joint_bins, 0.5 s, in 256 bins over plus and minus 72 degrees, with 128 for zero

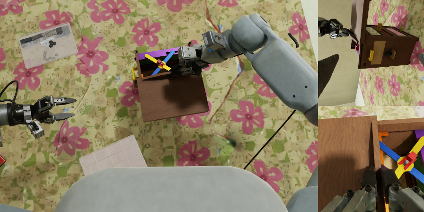R joints -20 51 -26 80 13 -11 -68, 449 -36 277, -10 70 -71, 99 15 0, 8. L joints 15 -13 69 -79 67 -43 -55, 335 263 294, 18 -93 -33, -20 30 -93, 101. Camera 97 6 1200, 26 0 -97, -2 -100 0

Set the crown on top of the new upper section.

136 133 123 117 130 132 127 0 128 128 128 128 128 128 128 255
